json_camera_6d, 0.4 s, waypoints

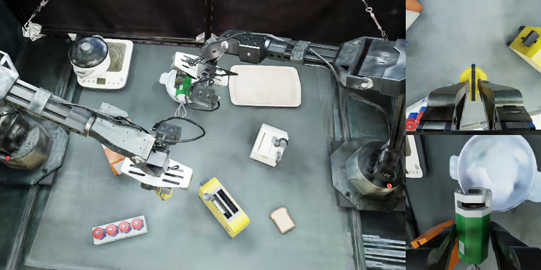R -52 -132 898, -50 38 78, 86 28 41, 38. L -96 130 779, 7 45 89, 96 20 -18, 10. Camera 877, 2 -41 -91
{"right": {"position": [-0.052, -0.132, 0.898], "rotation": [0.064, -0.880, 0.470, 0.864, 0.284, 0.415], "gripper": 0.038}, "left": {"position": [-0.096, 0.130, 0.779], "rotation": [0.261, -0.868, 0.422, 0.963, 0.203, -0.178], "gripper": 0.010}}

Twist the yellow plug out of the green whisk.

{"right": {"position": [-0.054, -0.132, 0.895], "rotation": [0.069, -0.877, 0.475, 0.860, 0.294, 0.418], "gripper": 0.000}, "left": {"position": [-0.099, 0.139, 0.818], "rotation": [0.076, -0.899, 0.432, 0.997, 0.076, -0.018], "gripper": 0.000}}
